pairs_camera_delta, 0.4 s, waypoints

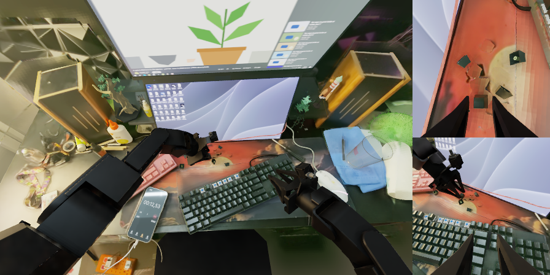R 197 108 522, -47 -40 79, 84 -47 27, 28. L 5 65 702, 59 29 75, 22 84 -50, 29. Base. Camera 655, -1 -51 -86

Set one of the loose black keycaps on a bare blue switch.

R: position x=+0 y=+0 z=+0 rotation rx=+0.0 ry=+0.1 rz=+0.0 grip=+1 | L: position x=+0 y=+0 z=+0 rotation rx=+0.4 ry=-0.2 rz=+0.4 grip=-17 | base forward=+0 left=+0 turn_left=+0.0
